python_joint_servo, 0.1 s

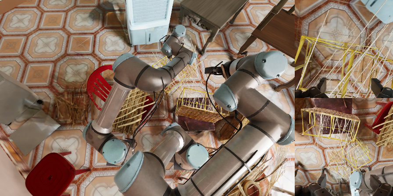R joints 45 -127 111 -94 -70 -41, 371 -258 877, 47 2 -88, -1 100 2, 87. L joints 56 -39 64 -126 -85 91, 782 -126 490, 21 -4 -98, 81 -56 20, 88. Camera -22 58 1471, 38 0 -93, 6 -100 2
right.servo_j([0.791, -2.219, 1.934, -1.636, -1.216, -0.722])
right.gripper.move(0.087)
left.servo_j([0.984, -0.678, 1.111, -2.203, -1.486, 1.585])
left.gripper.move(0.088)

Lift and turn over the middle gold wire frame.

left.servo_j([0.953, -0.523, 1.023, -2.238, -1.490, 1.766])
